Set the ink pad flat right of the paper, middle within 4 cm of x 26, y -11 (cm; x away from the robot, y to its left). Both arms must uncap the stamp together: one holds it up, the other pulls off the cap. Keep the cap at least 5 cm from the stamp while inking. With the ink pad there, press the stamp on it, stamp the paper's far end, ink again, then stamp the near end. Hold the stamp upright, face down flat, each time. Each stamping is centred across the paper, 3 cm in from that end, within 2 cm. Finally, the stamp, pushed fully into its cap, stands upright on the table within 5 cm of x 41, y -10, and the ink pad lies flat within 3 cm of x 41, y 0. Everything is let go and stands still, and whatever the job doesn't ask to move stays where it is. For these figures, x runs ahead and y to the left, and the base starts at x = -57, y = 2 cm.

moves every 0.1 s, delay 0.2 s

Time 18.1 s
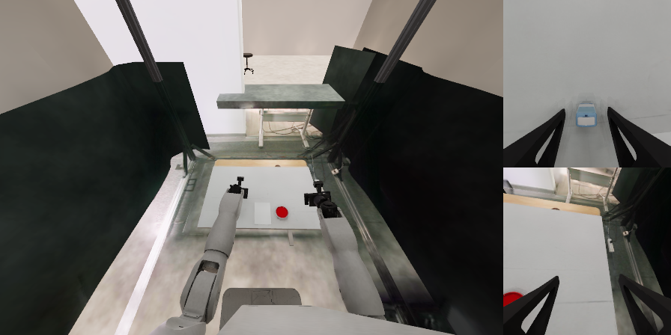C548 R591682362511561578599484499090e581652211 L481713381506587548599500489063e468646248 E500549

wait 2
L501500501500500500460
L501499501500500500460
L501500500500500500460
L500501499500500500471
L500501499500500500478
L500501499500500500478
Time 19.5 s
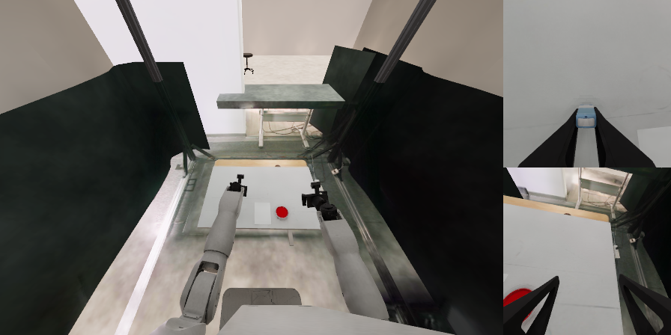C548 R584682362498555583598486512090e585651208 L482705382507587550599499487023e466646247 E500549

R467502483509474505500e534497490 L507483472507527500490e375488498
R466505484509474506500 L511486464509536499490e371480500
R464505485508473507500 L518483456510543497490e371469500
R464506485507473508500 L526479449512550494490e375461503
R466503488507474508500 L530480441512555493490e381456505
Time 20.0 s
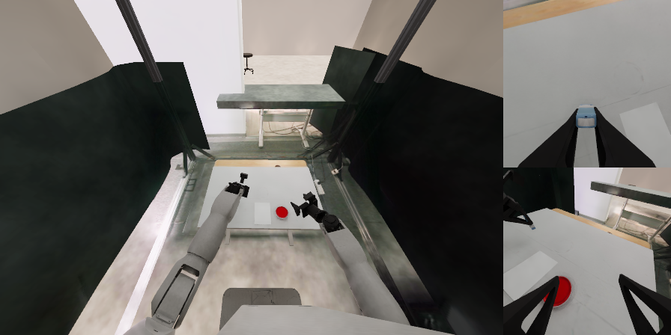C549 R564680350454538580584489554090e600645200 L489694376519582553594499467023e446642243 E500549

R467501490506475509500 L530485433511559491490e391454506
R465501490504474510500 L529487428510561490490e403454509
R465502490503474511500 L528487426508562489490e419455512
R465501492503474511500 L525486428508562489490e435459516
R465500493502474511500 L519486436507557490490e455466519
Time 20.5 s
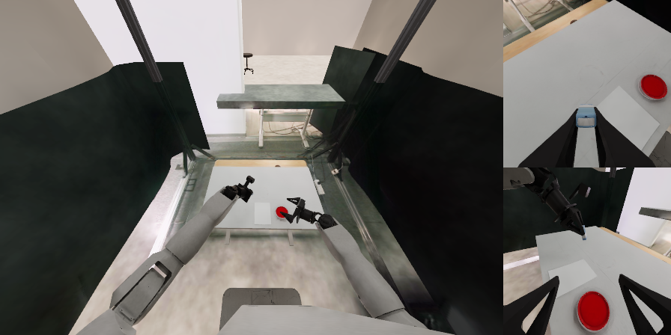C549 R543681341415520549549495587090e604643210 L501687366551572547569498428023e422634246 E500549

R463499493501474511500 L511486451505547492490e475476520
R463499498500479510500 L506487475503530494490
R464500503499483508500 L507490492502517495490
R472501508499491505500 L507495496501509497490
R479502512 L505500497500503499490
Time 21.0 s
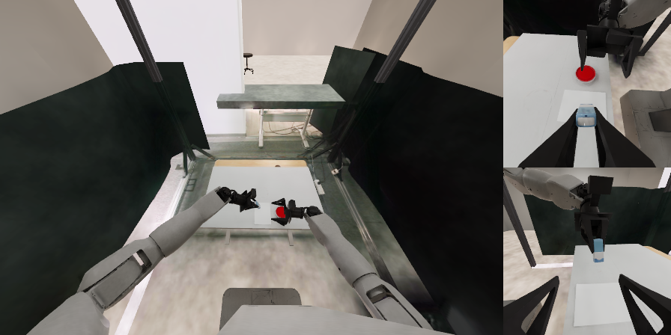C549 R526683335400503507507500600090e598643230 L510681343581559503504499400023e408623252 E500549

R486502512 L502501499
R489505508 L500502499
R494505503 L500502500
R497502501 L500502499
R498501500 L500502499
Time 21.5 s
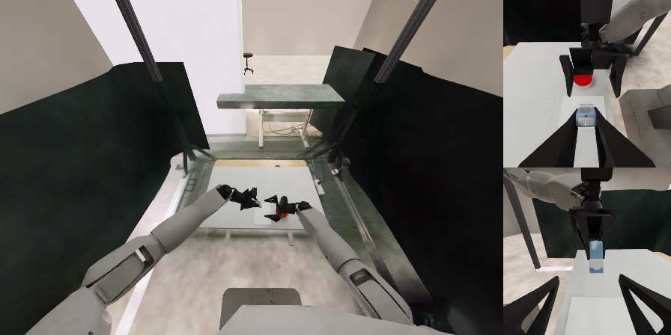C549 R518683339400499502502500600090e590643239 L511679342582557499499500400023e408623255 E500549

hold
hold
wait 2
R495502503500500500460
R490504506500500500460
R487503508500500500467
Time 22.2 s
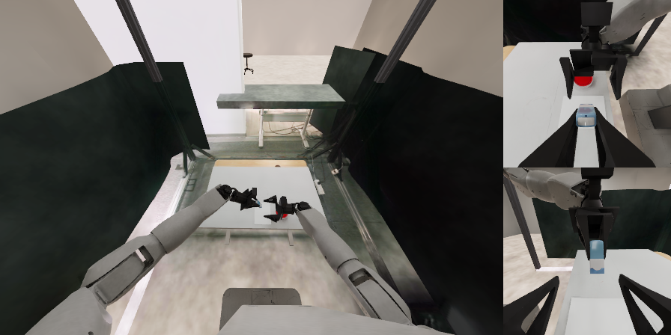C549 R517684339400499502502500600082e589643239 L511679342582557499499500400023e408623255 E500549

R487501508501500500488
R490501507
R494502505
R497502503
hold
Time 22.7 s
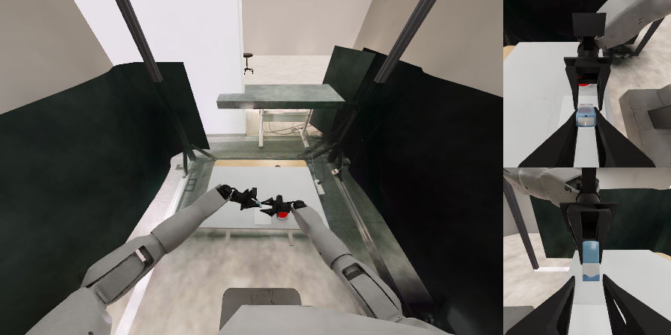C549 R512685342400500502502500600041e586642243 L511679342582557499499500400023e408623255 E500549

hold
hold
hold
R500501500500500500460
R500501500500500500460
R500501500500500500473
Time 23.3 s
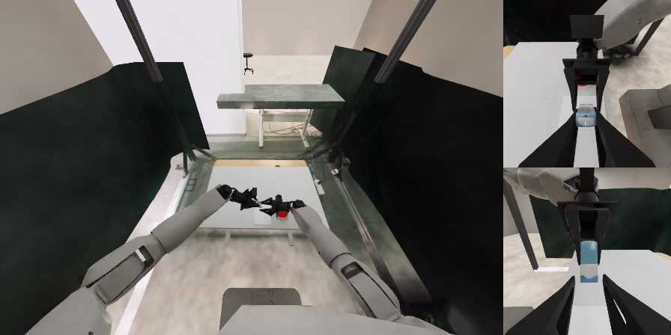C549 R511685342400500502502500600034e585642243 L511679342582557499499500400023e408623255 E500549

R500501500500500500478
R500501500500500500478
R500501500500500500478
R503508500
R506514500
R509519501
R509519500
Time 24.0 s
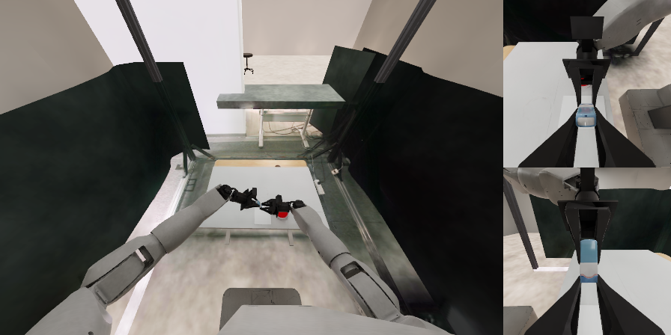C549 R512687342400500502502499600023e585642244 L511679342582557499499500400023e408623255 E500549

R519511501499502501490
R529503501500505501490
R548497501500508500490
R563496499500510499490
R572498495498511499490 L514507502500500505490
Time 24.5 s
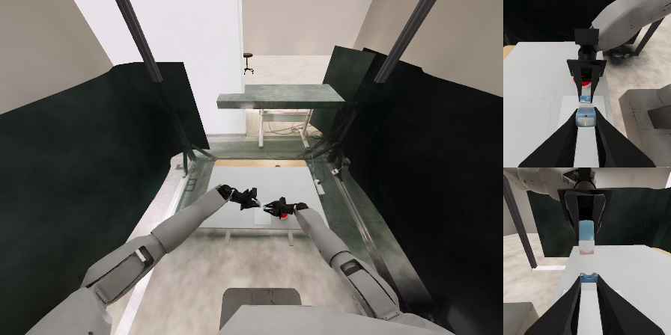C549 R520691343400499506506499600023e587642244 L511679342582557499499500400023e409623255 E500549

R571498494498511499490 L528512504500500510490
R567497494499511499490 L548517504500501513490
R566494495500511500490 L560512509501501513490
R563493496499511500490 L562512511502500515490
R563494496499510499490 L561513510502500515490
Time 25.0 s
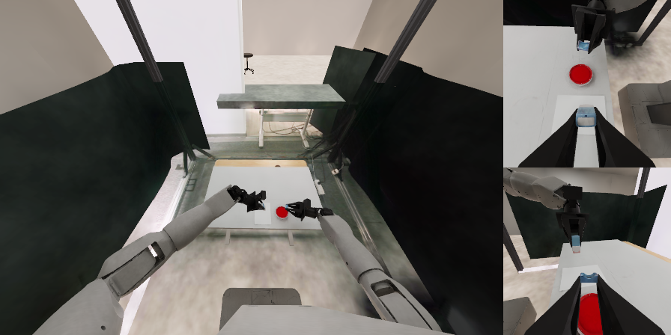C549 R553687343403499525525499597023e603641231 L521687342572570498499498400023e417624260 E500549

R550497495499508499490 L556517509501501515490
R539498496499506500490 L551520509501501513490
R520499498500503500490 L533511508501500508490
R505501498 L519514506
L507526503
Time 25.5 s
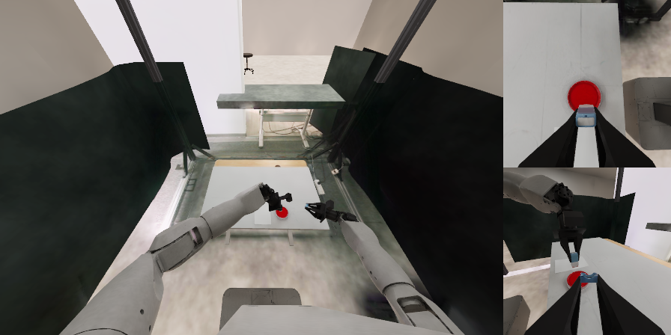C549 R578684342408500539539500592023e613639223 L547697344552585499499499400022e440626272 E500549

L496529504
L497521500
L498513497
L498510497
L497509497
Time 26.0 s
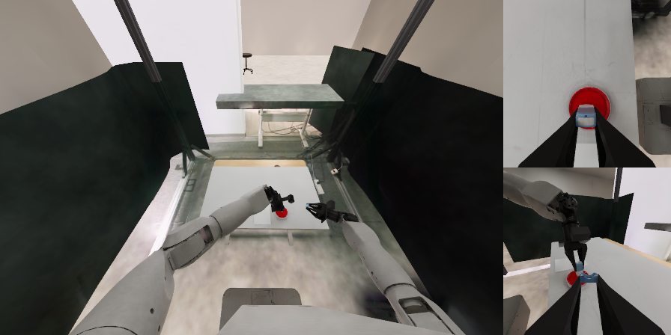C549 R579683342408500539539500592023e614639223 L549705347550586500500500400022e448626273 E500549

L495509498
L496507498
L497506498e502505495
L498506498
L498507497
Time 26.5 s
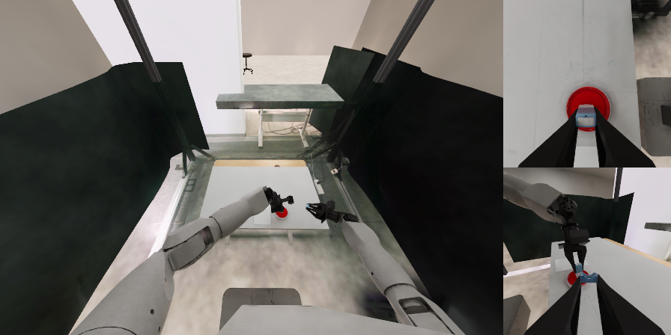C549 R579684342408500539539500592023e614639223 L548706347551586500499500400022e448627273 E500549

L498506497
L498506497
L498506497
L498505497
L498505498
L500497498
L502488499
L503480500
L504472503
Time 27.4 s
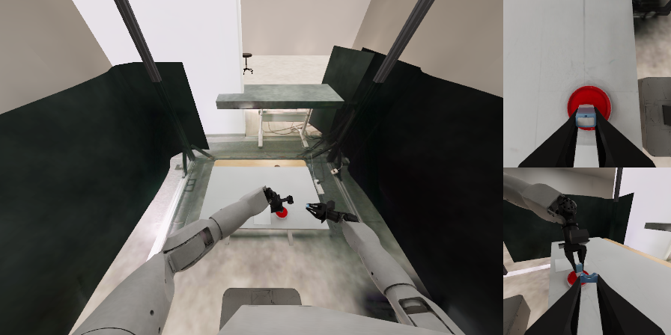C549 R579684342408500539539500592023e614639223 L548706346551586500500500400022e448627272 E500549

L484478510
L465485517
L449492524
L444495525
L448495522
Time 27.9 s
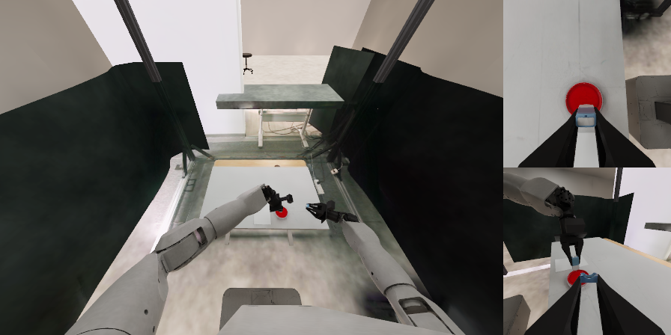C549 R579684342408500539539500592023e614639223 L543700346551586498498499400022e442626272 E500549

L452494520
L467503516
L480512513
L494516508
L505514504
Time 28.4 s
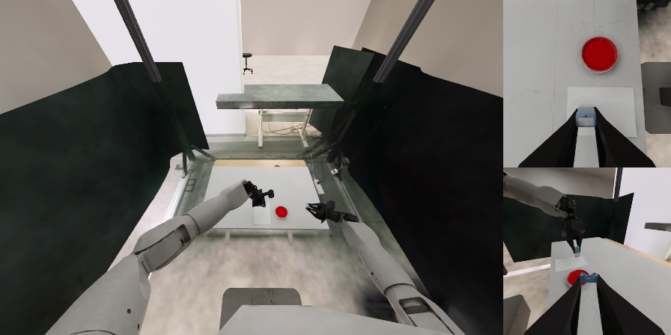C549 R579684342408500539539500592023e614639223 L519702354549587499500499400022e430623272 E500549

L511508503
L508506503
L503504502
L498503502
L496504502
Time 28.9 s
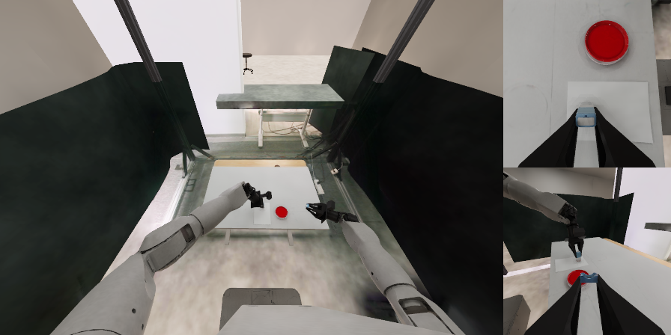C549 R579684342408500539539500592023e614639223 L519709355550587499499499400022e434624272 E500549

L495505501
L497504501
L498504501
L499503501
L498503501
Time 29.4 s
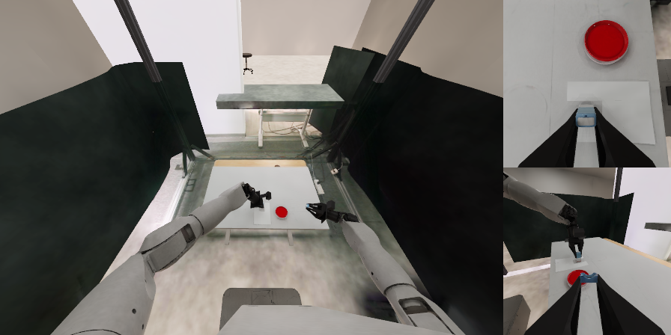C549 R579684342408500539539500592023e614639223 L519709355551586499498500400022e434624272 E500549

L497503501
L498503501
L498503501
L499503501
L500495501
L501487502
L503479502
L503473505
L510470503
L517468501
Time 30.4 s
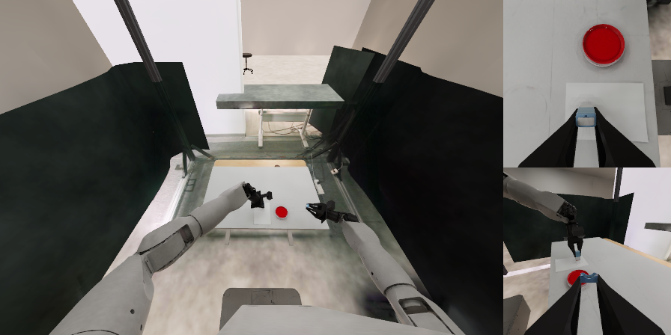C549 R579684342408500539539500592023e614639223 L519707354550587499499499400022e432624272 E500549

L533475497
L544485493
L552492489501500499490
L558493486
L554497487
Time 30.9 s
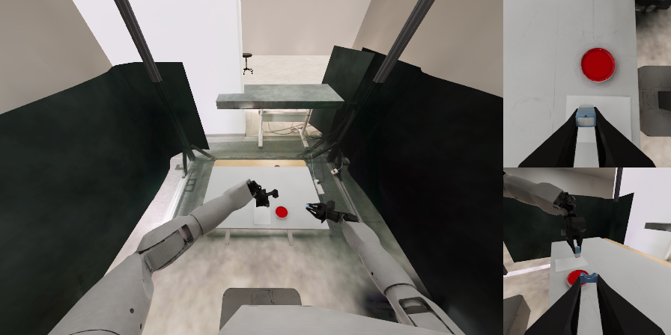C549 R579684342408500539539500592023e614639223 L529699352549587500501499400022e434623272 E500549

L545504490500500498490
L526511496
L513515501
L504512503e510506496
L499509504e505505495
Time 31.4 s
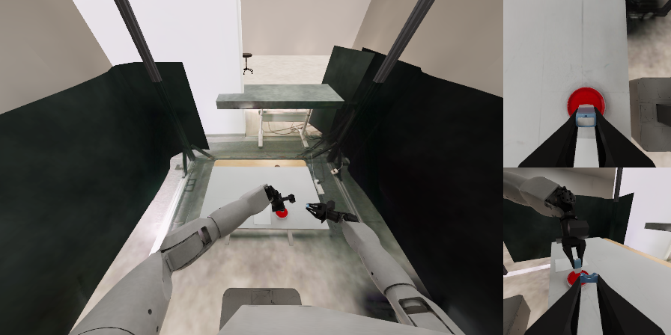C549 R579684342408500539539500592023e614639223 L549702345550587499500499400022e447627272 E500549

L500504502
L499502502
L497503501
L496505500
L497505500
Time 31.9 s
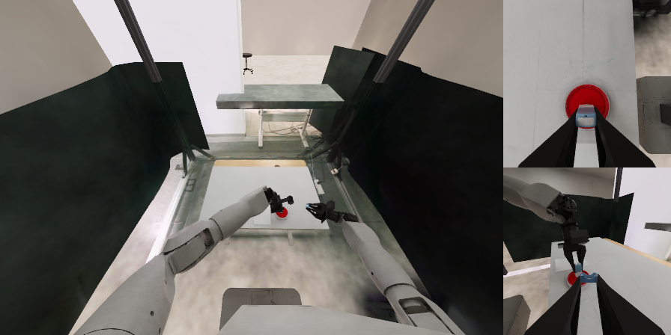C549 R579684342408500539539500592023e614639223 L548706346550587500500500400022e449628271 E500549

L499503499
L499503499
L499503499
L499503499
L500503499
L500503499
L500503499
L501494500
L503486500
L502479501
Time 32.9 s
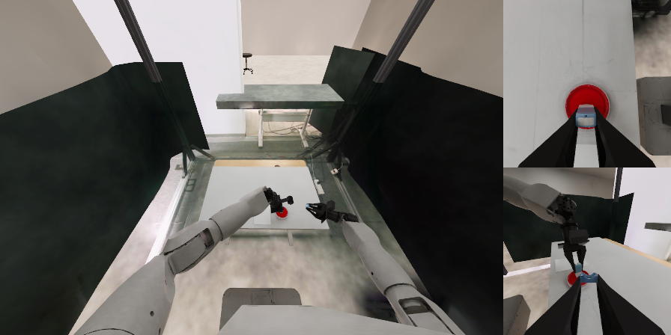C549 R579684342408500539539500592023e614639223 L548706346550586500500500400022e448628271 E500549

L502472504
L483478497
L466486491
L449494487
L443503482
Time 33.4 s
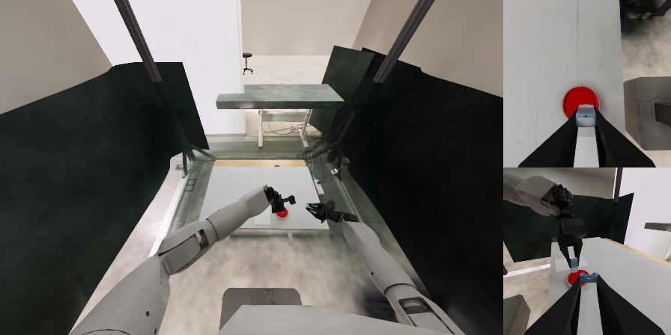C549 R579684342408500539539500592023e614639223 L547698343550586500499500400022e442628269 E500549

L446503478
L451499479
L467505488
L481514496
L494518501
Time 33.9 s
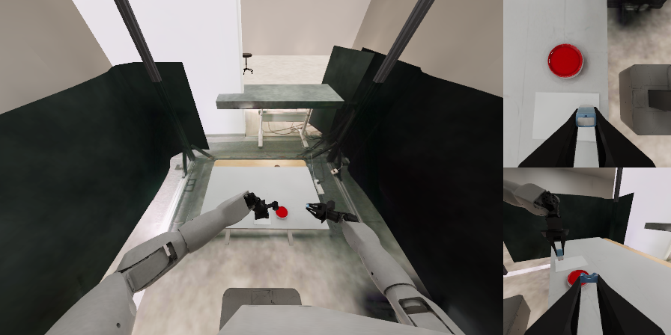C549 R579684342408500539539500592023e614639223 L522700334549587500500499400022e422627260 E500549

L505515502
L508511502e510508496
L506507503e508507496
L503505501
L499503501
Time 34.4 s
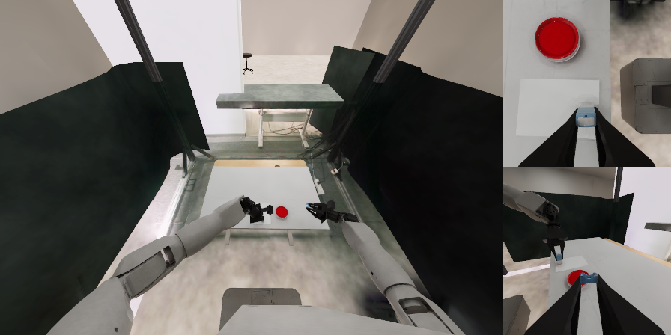C549 R579684342408500539539500592023e614639223 L518708333549587500501500400022e421628257 E500549

L496504501
L495505501
L497505501
L498504500
L498503501
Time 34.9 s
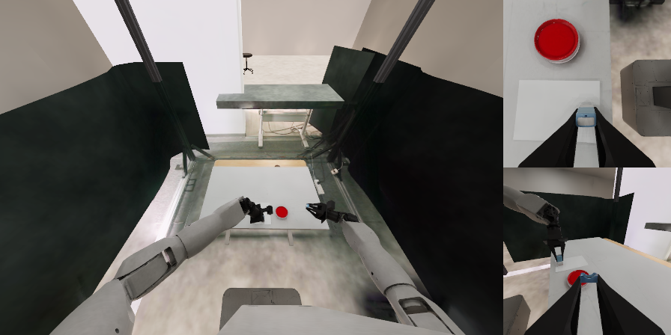C549 R579684342408500539539500592023e613639223 L518709333551586500500500400022e422629256 E500549

L498503500
L498503500
L498503501
L498503500
L498503500
R484504502500497500490 L500496501
R469508505500494500490 L502488501
R448511507500491501490 L503482502
R437510512500489501490 L503477504
R433511512500488501490 L501469506
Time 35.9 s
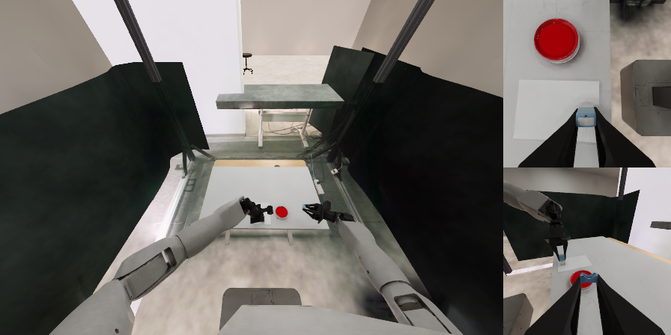C549 R572686342406501535535500594023e610639226 L518708332550587500501500400022e421629256 E500549

R433509514501488501490 L500462506501500498490
R434510514501489501490 L494455515502500488490
R434511514501488500490 L489453523502500479490
R435509512501489500490 L481461524501500477490
R438506512501490501490 L479472518500500478490
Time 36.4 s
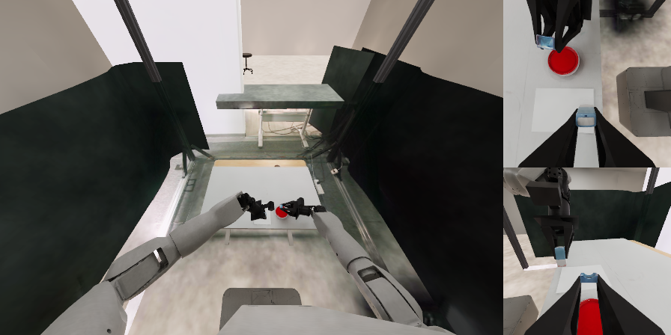C549 R540693346401500514514501599023e594641242 L520692334559581499499500400022e416627256 E500549

R456496504500494501490 L486481510500501482490
R471488498 L490484509500500485490
R486488492 L495489506500500492490
R496499488 L499493504500500497490
R501505491e510503493 L501494503
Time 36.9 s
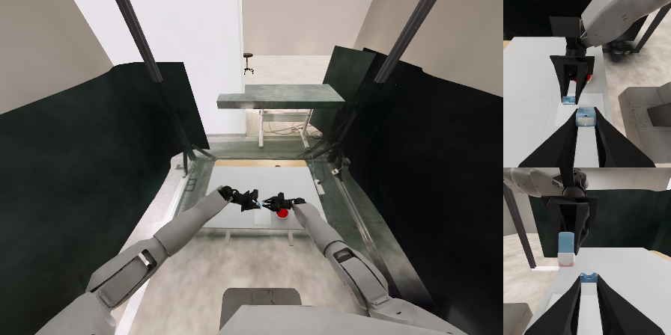C549 R515689349400498502502499600023e581639253 L511681341581559499499500400022e411625252 E500549

R502503497e507500500 L501494503
R503502500 L501494504
R503499504 L501494504
R501500502 L501496503
L501497502
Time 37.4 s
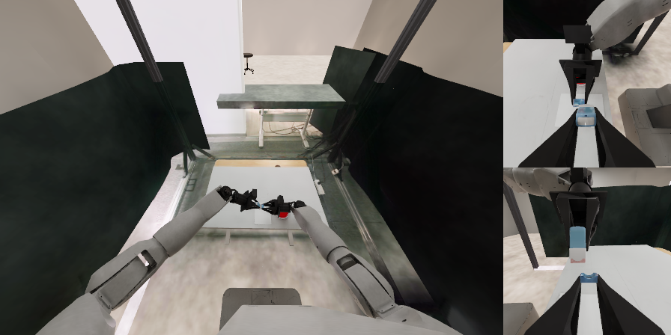C549 R515692345400500502502501600023e583640249 L511681341581558499499499400022e411625252 E500549

L500498502
L500499501
hold
hold
hold
